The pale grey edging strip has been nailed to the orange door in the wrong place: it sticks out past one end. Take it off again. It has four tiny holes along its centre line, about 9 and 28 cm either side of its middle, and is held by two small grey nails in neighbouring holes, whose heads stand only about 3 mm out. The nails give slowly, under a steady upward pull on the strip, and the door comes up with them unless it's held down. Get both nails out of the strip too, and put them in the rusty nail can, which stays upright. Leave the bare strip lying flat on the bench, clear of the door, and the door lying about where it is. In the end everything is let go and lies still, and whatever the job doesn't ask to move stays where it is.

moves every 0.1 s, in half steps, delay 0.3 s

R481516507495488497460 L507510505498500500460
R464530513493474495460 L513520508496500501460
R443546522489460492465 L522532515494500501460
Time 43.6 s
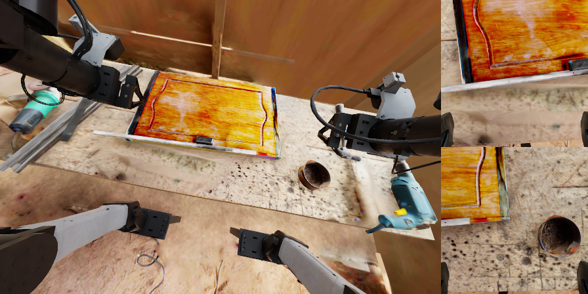C563 R578570294509587549599499483098 L444572317511588545598499479098

R437550525488454490485 L529540520492500501469
R433550528488450488493 L534548525490498501479
R435552528488450486500 L537552529490496503494
R438556529488450486500 L539558533490496503500
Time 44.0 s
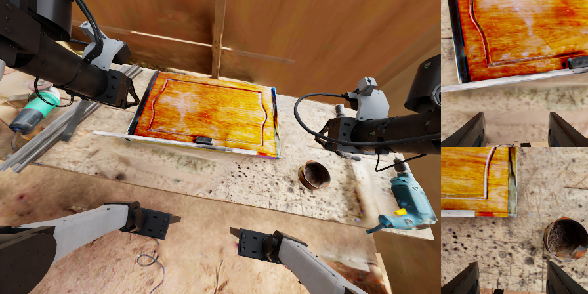C563 R571576296504589545600497496048 L446575318511590543597499477042

R438558529486450486500 L539560535490496503500
R438556529486450488500 L539560535488494504500
R436556530486448488500 L542560536488494504500
R435558528486448488500 L543562534488494504500
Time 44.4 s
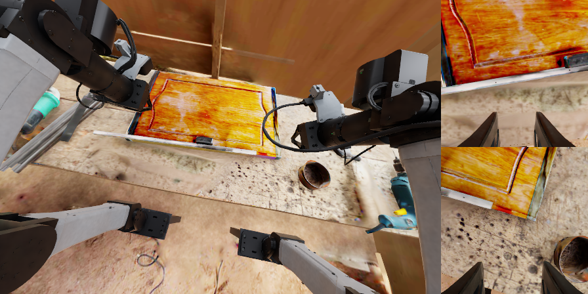C563 R559585301497592538596492527045 L454586322510593535597499475029

R433558526486448486500 L543564532488496504500
R435560524486448486500 L543564532488496504500
R435560524486448488500 L543564532488496504500
R457542512489464492500 L527544522494496503500
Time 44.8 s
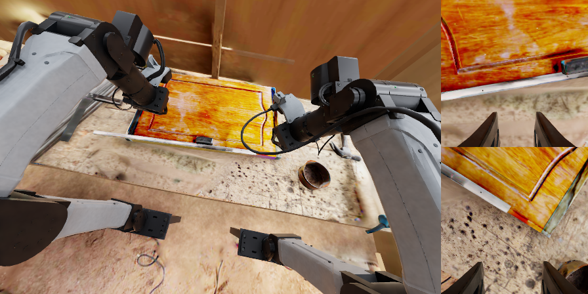C563 R550593305494595531587490549045 L460595326508596528597499475029

R457540512489462492500 L529544520492496503500
R449542513488458490500 L531546522492496503500
R457534510491466491500 L527538518492496503500
R452536515489464492500 L529544520490496503500
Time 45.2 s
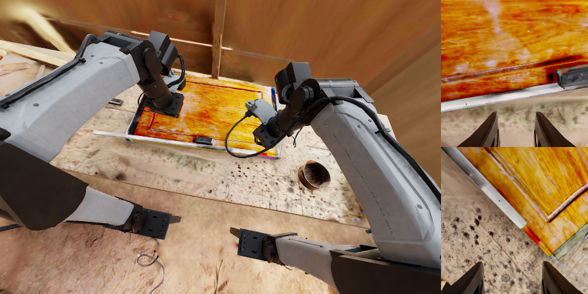C563 R540602309493597523572489568045 L467605330507597522597499475029

R450534519491460491500 L530544524492496501500
R439546523486452490500 L534556525490498503500
R436558519484446488500 L534566523490498503500
R447566514484446488500 L525562519490498501500
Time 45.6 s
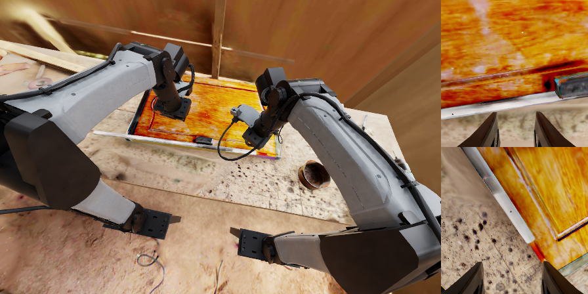C563 R533609311494599516559490580045 L471613332505599516597499475029

R459566510484448490500 L518552516492498501500
R475546506489462492500 L511534508
R482540503491466493500 L508526503
R488534500493468495500 L506522499
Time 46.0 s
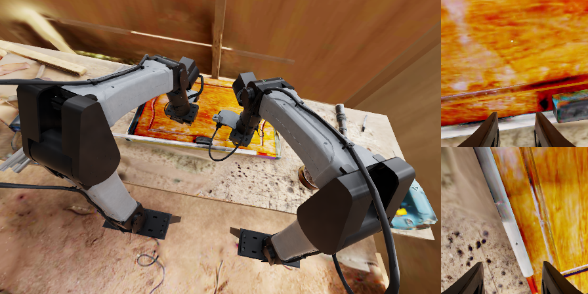C563 R524619316496600508536494593045 L475624335503599510597500475029

R490536497491470495500 L505526495
R491538493489474494500 L503528492492500501500
R492534489489478494500 L503524492492500501500
R494528487491484495500 L503520492492500501500
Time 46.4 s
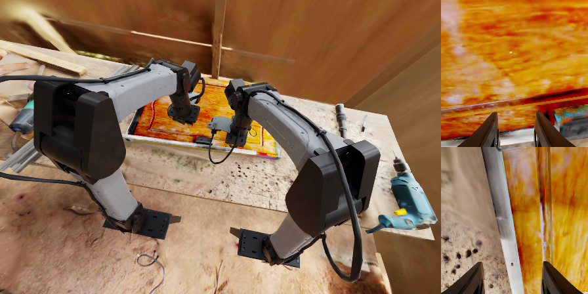C563 R521626317498600504521496598045 L476628337503599510597499475029

R496524486492490497500 L503518490494500501500
R498526484492494497500 L501518490494500501500
R499530480490496497500 L500520488494500503500
R499532480490496497500 L501518490494500503500
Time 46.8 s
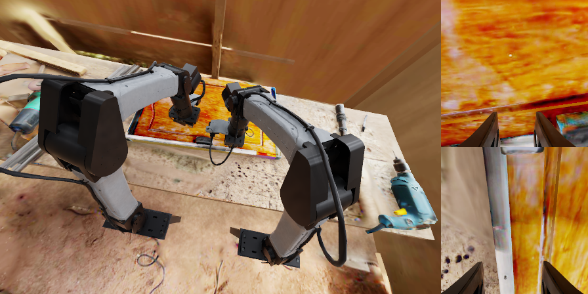C563 R521630319499600504512496599045 L476630338503599510597499475029

R499530480490496497500 L501518490494500501500
R499524482490496497500 L503516490494500501500
R499518482490498497500 L502514488492500501500
R499514480490498497500 L501512490492500501500
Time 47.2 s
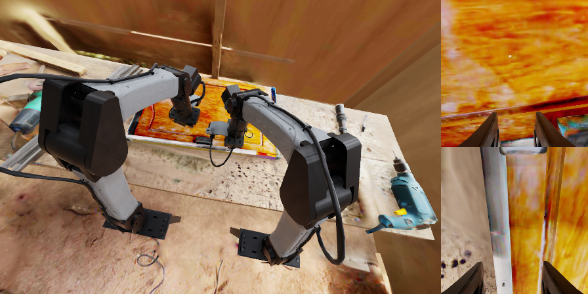C563 R521633319499600504511497599045 L476631337503599510597499475029

R499514478490498497500 L501510490492500501500
R499514478490498497500 L501510490494500501500
R501514478489498495500 L501508490494500503500
R501512478489498495500 L501506490494500503500
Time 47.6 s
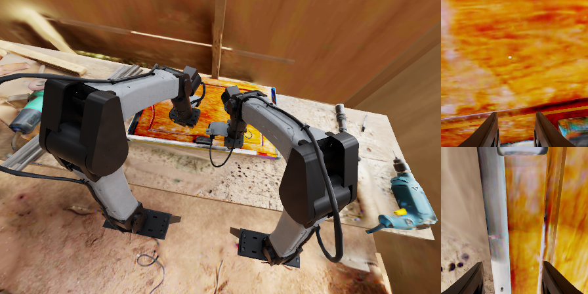C563 R520634319499600504511496599045 L476632337503599510597499475029

R499512478490498497500 L501506490494500501500
R499512478490498497500 L500506488494500501500
R499512478490498497500 L502508488494500501500
R499512476490498497500 L500506488494500501500
R499512476490498497500 L500506488494500501500
R499512476490498497500 L500506488494500501500
R499510478490498497500 L500508488494500501500
R499508478490498497500 L500506488494500503500
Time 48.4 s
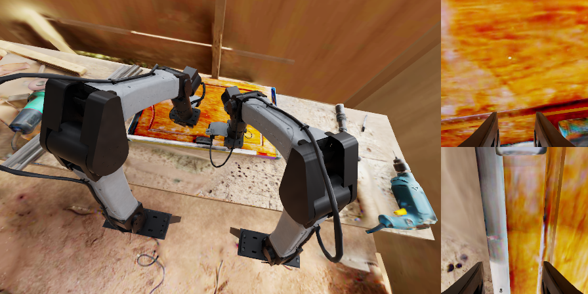C563 R521634319499600504511496599045 L476632338503599510597499475029

R499508478490498497500 L501506490494500503500
R499508478490498497500 L501506490494500501500
R499508478490498497500 L501506490
R499508478490498497500 L501506490
R499508478490498497500 L499506490
R501508482490498497500 L499506490494498503500
R502506486492500499500 L499506490494498503500
R501504492 L501506492
